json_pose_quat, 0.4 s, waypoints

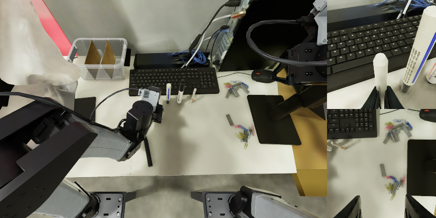R 276 -271 315, 46 1 -89, 2 -100 0, 44. L 359 32 70, 88 -28 -38, -30 -95 2, 8. Camera 53 5 572, 47 0 -88, 0 -100 0
{"right": {"position": [0.276, -0.271, 0.315], "rotation": [0.004, -0.972, -0.011, -0.237], "gripper": 0.044}, "left": {"position": [0.359, 0.032, 0.070], "rotation": [0.091, 0.820, -0.121, 0.551], "gripper": 0.008}}

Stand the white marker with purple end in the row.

{"right": {"position": [0.275, -0.271, 0.315], "rotation": [0.004, -0.971, -0.012, -0.238]}, "left": {"position": [0.372, 0.038, 0.064], "rotation": [0.074, 0.815, -0.109, 0.564], "gripper": 0.002}}
